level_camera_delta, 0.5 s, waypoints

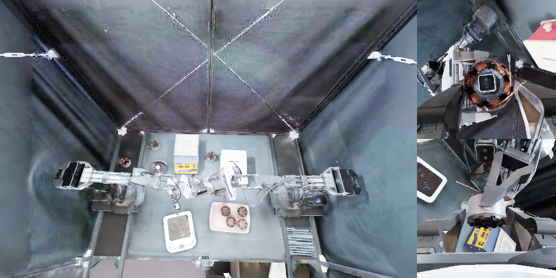R 13 843 178, -89 46 3, -33 -69 64, 65. L 8 841 176, 90 44 -2, -34 72 61, 57. Camera 1151, 1 90 44, 100 -1 0

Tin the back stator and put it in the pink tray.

R499500500500500500480 L500500500500500500487
